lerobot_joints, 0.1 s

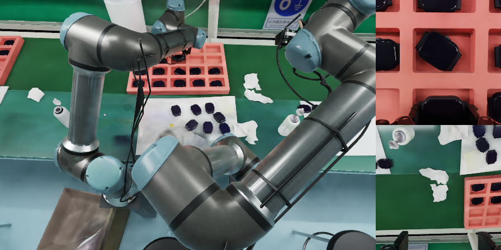R joints 44 -127 110 -95 -70 -40, 372 -323 427, 49 -1 -87, 4 100 1, 88. L joints 64 -51 80 -120 -90 -28, 698 73 35, 0 0 -100, -5 100 0, 61. Camera -185 -14 930, 47 2 -88, 4 -100 0
{"right_j1.pos": 43.7, "right_j2.pos": -127.2, "right_j3.pos": 110.2, "right_j4.pos": -94.7, "right_j5.pos": -69.6, "right_j6.pos": -40.2, "right_grip.pos": 100, "left_j1.pos": 64.4, "left_j2.pos": -50.6, "left_j3.pos": 80.4, "left_j4.pos": -120.1, "left_j5.pos": -90.2, "left_j6.pos": -28.4, "left_grip.pos": 70}

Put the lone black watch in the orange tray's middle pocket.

{"right_j1.pos": 43.7, "right_j2.pos": -127.2, "right_j3.pos": 110.2, "right_j4.pos": -94.7, "right_j5.pos": -69.6, "right_j6.pos": -40.2, "right_grip.pos": 100, "left_j1.pos": 64.4, "left_j2.pos": -50.2, "left_j3.pos": 80.7, "left_j4.pos": -120.6, "left_j5.pos": -90.2, "left_j6.pos": -28.3, "left_grip.pos": 30}
